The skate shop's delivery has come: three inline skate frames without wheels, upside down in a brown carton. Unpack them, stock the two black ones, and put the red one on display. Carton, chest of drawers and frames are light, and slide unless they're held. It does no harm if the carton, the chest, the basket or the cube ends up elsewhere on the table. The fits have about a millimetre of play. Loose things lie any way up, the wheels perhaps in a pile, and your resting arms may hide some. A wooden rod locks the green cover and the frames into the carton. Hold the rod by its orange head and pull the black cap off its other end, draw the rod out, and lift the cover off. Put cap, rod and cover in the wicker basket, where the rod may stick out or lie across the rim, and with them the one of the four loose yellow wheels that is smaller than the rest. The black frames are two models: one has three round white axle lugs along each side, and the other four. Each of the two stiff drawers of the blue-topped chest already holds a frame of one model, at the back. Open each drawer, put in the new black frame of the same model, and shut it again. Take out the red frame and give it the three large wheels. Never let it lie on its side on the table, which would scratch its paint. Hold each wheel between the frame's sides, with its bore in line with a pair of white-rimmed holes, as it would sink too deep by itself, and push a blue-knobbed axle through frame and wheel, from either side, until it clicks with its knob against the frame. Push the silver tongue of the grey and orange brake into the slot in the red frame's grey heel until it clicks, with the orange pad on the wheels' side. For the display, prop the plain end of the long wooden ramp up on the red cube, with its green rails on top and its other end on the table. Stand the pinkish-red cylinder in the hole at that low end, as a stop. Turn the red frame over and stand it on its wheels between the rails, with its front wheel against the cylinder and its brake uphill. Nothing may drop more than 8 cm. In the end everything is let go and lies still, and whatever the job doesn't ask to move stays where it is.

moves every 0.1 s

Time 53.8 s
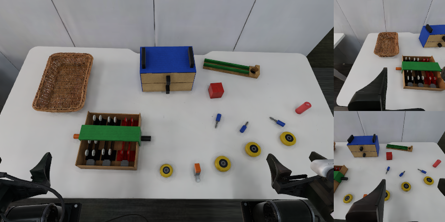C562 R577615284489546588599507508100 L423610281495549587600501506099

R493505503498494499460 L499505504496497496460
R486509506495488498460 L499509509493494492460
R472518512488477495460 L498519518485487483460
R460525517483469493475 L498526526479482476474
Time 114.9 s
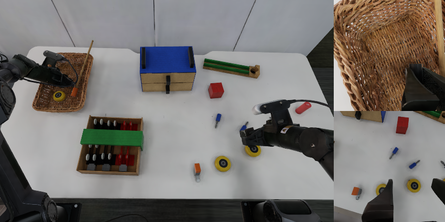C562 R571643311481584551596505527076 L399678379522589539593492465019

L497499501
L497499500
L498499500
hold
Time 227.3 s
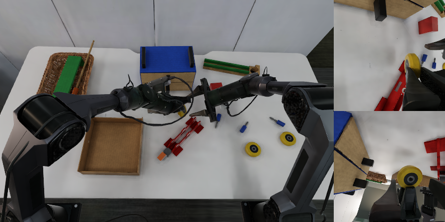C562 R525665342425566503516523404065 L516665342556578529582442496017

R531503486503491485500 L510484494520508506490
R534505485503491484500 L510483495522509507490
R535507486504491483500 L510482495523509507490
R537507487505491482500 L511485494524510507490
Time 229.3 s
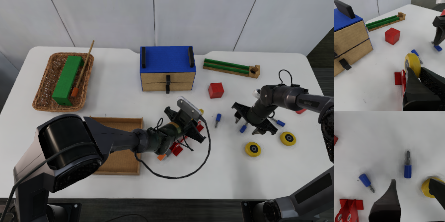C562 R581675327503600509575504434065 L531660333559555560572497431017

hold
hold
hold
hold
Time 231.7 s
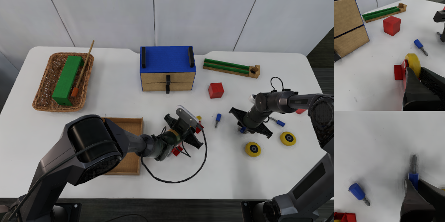C562 R581684328503600509576504435015 L531672332559555560572497431018

R500501500500500500486
R500501500500500500486
R500500500500500500486
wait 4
R500494500
R500488500
R500481499
R500474501
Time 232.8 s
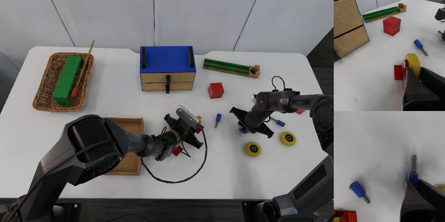C562 R582682327503600509576504435016 L531672332559555560572497431018

R493478500501493503490
R486485500502485506490
R474491498503472511490
R465494494504462516490
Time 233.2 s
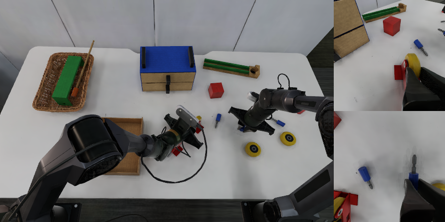C562 R577679326494599509587510451016 L531672332559555560572497431018

R459495492505454519490
R456494492506451520490
R454494492506449521490
R453495489505448522490
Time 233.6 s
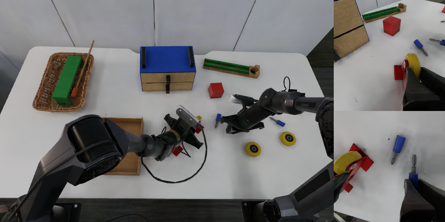C562 R564678323468595503595532503016 L531672332559555560572497431018

R452496488505447523490
R452494490506447523490
R459494493505456519490
R466493495504466515490
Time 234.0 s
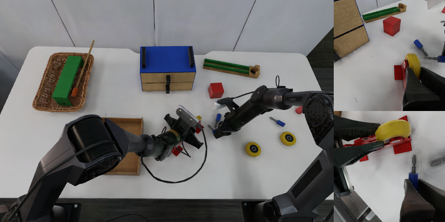C562 R552679319452586485574549547016 L531672332559555560572497431018

R479493497502480510490
R487494499501490506490
R492494500501496504490
R493495501501498503490
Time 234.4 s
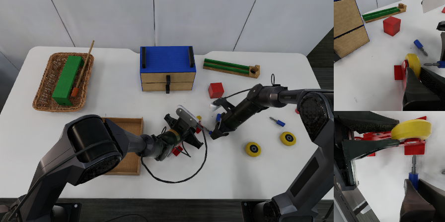C562 R549678318449583479562553558016 L531672332559555560572497431018

R493494501501498502490
R494495501
R495495501
R496496501
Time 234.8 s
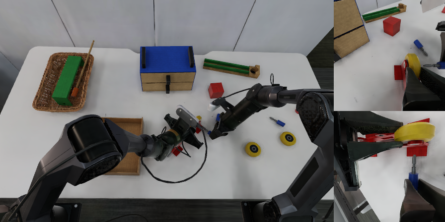C562 R547678318448583478561554558016 L531672332559555560572497431018

R498497501
R499498501
R500498501
hold
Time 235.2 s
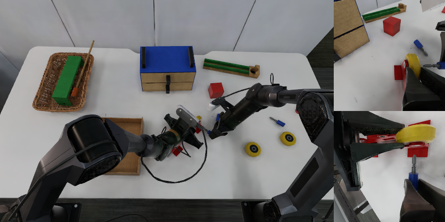C562 R547677318448583478561554559016 L531672332559555560572497431018

hold
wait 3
R498500502500500501490 L500500500
R496500503501500502490 L500499501
R494500504502500503490
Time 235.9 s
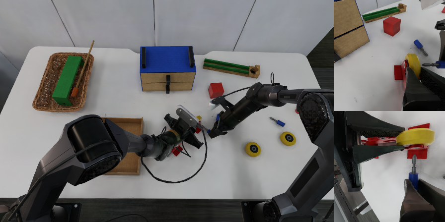C562 R546677319447582479560554560016 L531671332559555560572497431018

R493501504502501503490
R495502503 L501499500
R497502503
R498503503
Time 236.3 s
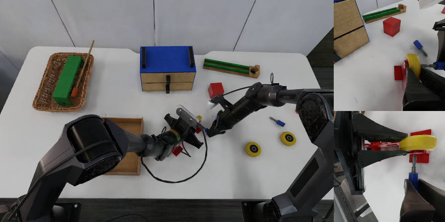C562 R544676320445581480558554560016 L532671332559554560572497431018

R498503504
R497504505
R498504504
R498504503
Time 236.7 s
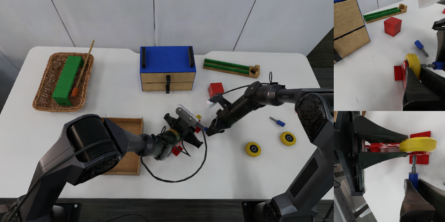C562 R543676321445581481558554561016 L531671332559555560573497431018

R499504503
R500504502
R500504502
R500504502 L501500498
R500504502
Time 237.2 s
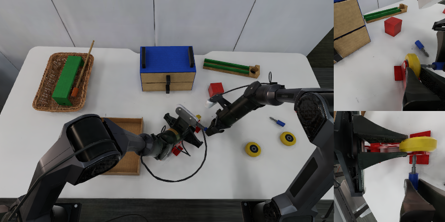C562 R543676321445581480558554560016 L531671332558555560573497432018

R500503502
R500502502
R500501502
hold
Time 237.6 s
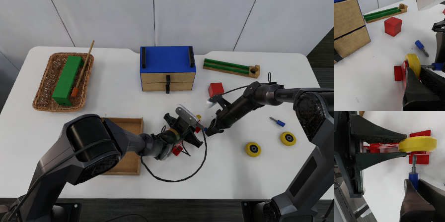C562 R543677321445581480559555560016 L531671332558555560573497432018

hold
R499501502
R498501503 L501499499500501500490
R496500506
R495500508
R492499510
